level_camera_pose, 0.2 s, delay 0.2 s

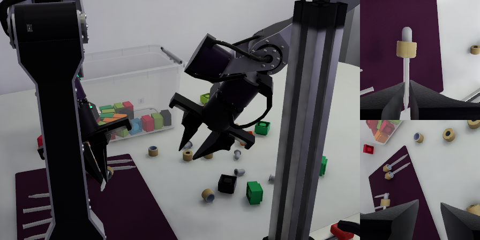R 19 418 691, -48 85 22, 86 50 -5, 28. L -138 441 633, 32 93 -19, 95 -31 11, 5. Camera 518, 0 46 89, 100 0 0
R505604423452585522586550495028 L466610408532593481595469511005

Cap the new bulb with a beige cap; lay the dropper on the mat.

R520605430465592517593535506027 L467612413525595483591483538000
